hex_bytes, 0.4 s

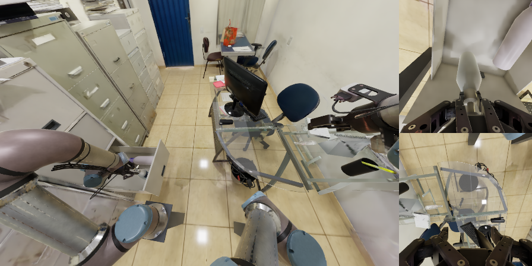R 433 339 257, 9 88 47, -99 1 16, 87. L -534 862 278, 56 82 12, -21 0 98, 28. Camera 771, -4 80 59, 100 5 0

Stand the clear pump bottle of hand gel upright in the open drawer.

8008008008008008000008217CB842800800800FFF
